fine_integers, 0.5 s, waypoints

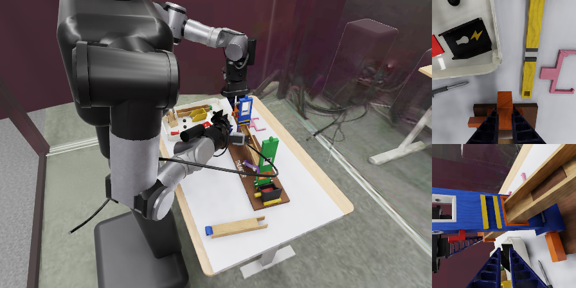R 329 71 124, 78 51 -37, -19 -38 -91, 12. L 403 188 114, -1 -5 -100, 99 -13 -1, 16. Camera -19 -605 821, 26 64 -72, 92 -38 0
32880,7115,12405,-18902,7666,-7831,1198,40324,18811,11394,23354,20588,-637,1591

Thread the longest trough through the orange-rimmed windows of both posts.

32863,7103,12380,-18914,7653,-7833,1178,40178,17395,11308,23401,20553,-620,0
